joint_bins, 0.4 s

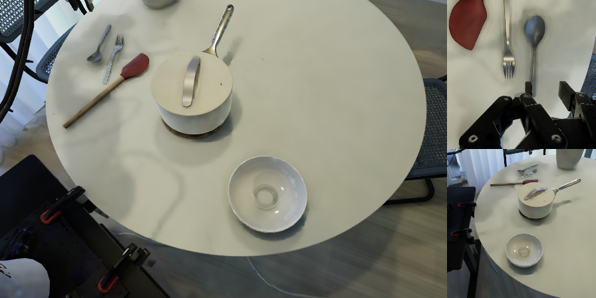R joints 26 40 17 -84 -14 125 12, 567 450 139, 2 0 -100, -55 83 -1, 37. Camera 273 -321 671, 35 30 -89, 65 -76 0

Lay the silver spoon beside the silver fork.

128 129 128 129 128 128 128 111
